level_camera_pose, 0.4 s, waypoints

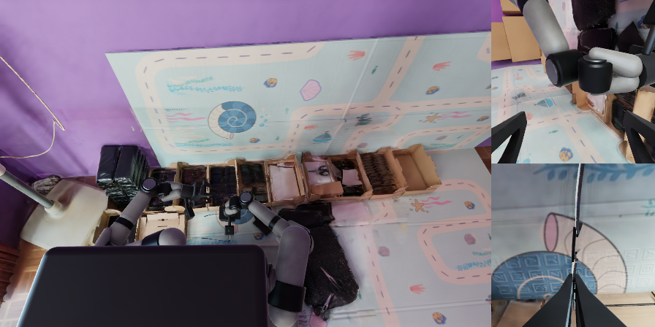R -87 1287 457, -2 100 -4, -100 -2 -1, 2. L -146 1015 460, 89 45 1, -45 89 -1, 89. Camera 1355, -1 85 52, 100 1 0
R478822364498600496400498499002 L463754365589545501455589499089

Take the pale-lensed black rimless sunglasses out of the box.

R478828364499600496400499499000
